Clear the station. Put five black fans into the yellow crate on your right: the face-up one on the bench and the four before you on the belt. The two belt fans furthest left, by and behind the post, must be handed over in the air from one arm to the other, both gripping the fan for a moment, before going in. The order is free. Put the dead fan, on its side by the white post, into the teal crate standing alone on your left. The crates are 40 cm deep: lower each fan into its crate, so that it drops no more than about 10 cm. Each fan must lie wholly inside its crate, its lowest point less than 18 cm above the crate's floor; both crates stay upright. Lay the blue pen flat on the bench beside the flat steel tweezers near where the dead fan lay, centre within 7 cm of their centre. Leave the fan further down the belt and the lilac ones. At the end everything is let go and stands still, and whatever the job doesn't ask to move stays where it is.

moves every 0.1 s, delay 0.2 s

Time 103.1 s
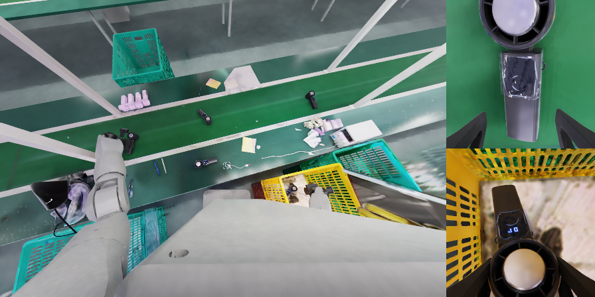C571 R669746253541591511518503402054e585642176 L329719331477596518597524494061e407627243 E500571

R505523503498500505490 L499507503
R504530504497499506490 L498509503
R503528502497500506490 L498507504
R503523503498500504490 L499507504
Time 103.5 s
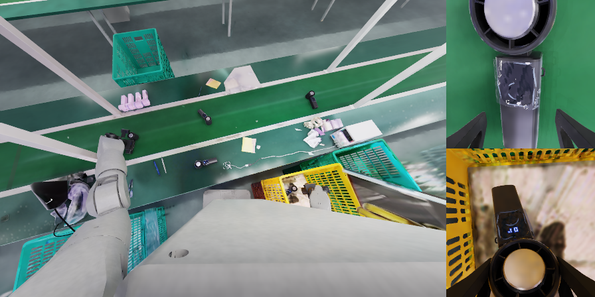C571 R670757253532594507517502402054e591644185 L329722331478596518597524494061e407626247 E500571

R503523505500500502490 L498508504
R505526500 L498509504
R504525500499500501490 L498508504
R503524499 L498505503501500501487
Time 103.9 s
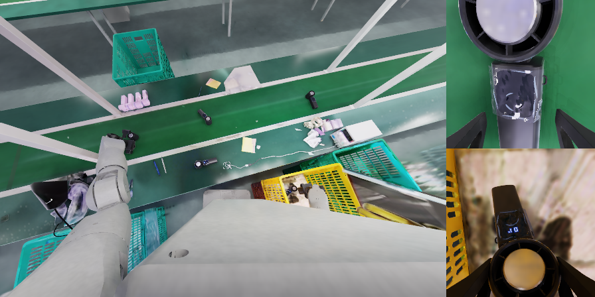C571 R670768253526596505517501401054e595645194 L329725332478596518597523494061e407624252 E500571

R505522502 L498502503501500501487
R506512503500500499527 L499502501500501500460
R505503502500500499527 L499501501500501500460
R504499502500499499525 L499500501500500500461
